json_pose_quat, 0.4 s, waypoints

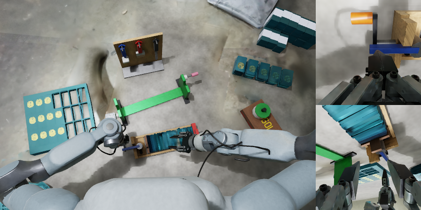R 220 -75 170, 8 68 -73, -97 21 9, 40. L 218 156 113, -12 -2 -99, 19 -98 0, 0. Camera 126 -12 1329, 23 -1 -97, -3 -100 0
{"right": {"position": [0.220, -0.075, 0.170], "rotation": [0.257, -0.571, 0.734, 0.264], "gripper": 0.040}, "left": {"position": [0.218, 0.156, 0.113], "rotation": [0.006, 0.994, 0.093, -0.060], "gripper": 0.000}}

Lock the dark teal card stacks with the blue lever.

{"right": {"position": [0.225, -0.171, 0.191], "rotation": [0.230, -0.397, 0.872, 0.171]}, "left": {"position": [0.218, 0.156, 0.112]}}
